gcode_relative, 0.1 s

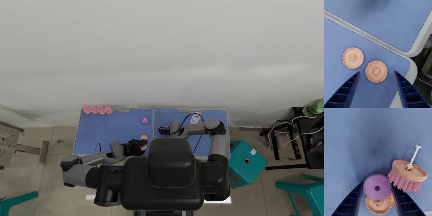R 305 -93 18, 12 -1 -99, 97 -19 12, 50. L 215 152 49, 24 -44 -87, -88 -47 0, 65. Camera 19 -4 1364, 36 0 -93, -1 -100 -1

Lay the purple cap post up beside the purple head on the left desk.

T1 G91 G1 X0.0 Y0.0 Z5.5 A0.0 B0.0 C0.0 S8.2
